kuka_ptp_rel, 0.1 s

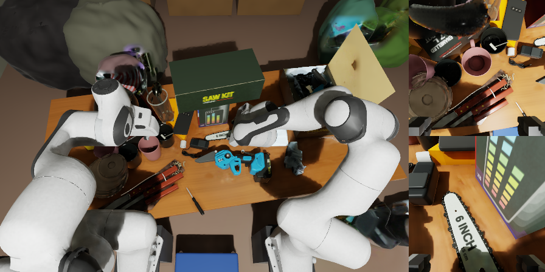R joints -31 44 44 -136 -5 181 -22, 497 -88 56, 14 49 -86, 96 -27 0, 78. L joints -1 -39 -1 -160 -1 120 44, 322 293 315, -2 0 -100, 0 -100 0, 78. Camera -97 20 1119, 47 2 -88, 1 -100 -2

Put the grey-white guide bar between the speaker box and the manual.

R: PTP_REL {A1 0.62, A2 0.60, A3 -0.50, A4 0.66, A5 0.07, A6 -0.41, A7 -0.78}
